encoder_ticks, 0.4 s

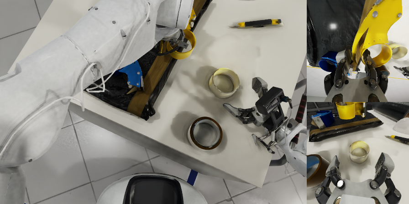R joints 3 -14 -34 -106 -21 -6 -24, 459 -213 60, 69 69 -21, 70 -71 0, 112. L joints 154 94 -145 -47 -49 31 -60, 573 8 121, 23 -4 -97, -13 -99 1, 33. Camera 231 15 760, 24 2 -97, 8 -100 0
2077,1890,1657,839,1809,1975,1775,112,3804,3115,401,1508,1493,2399,1368,33

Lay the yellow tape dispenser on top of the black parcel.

2156,2018,1694,737,1815,1921,1890,112,3850,3061,440,1616,1516,2311,1335,14
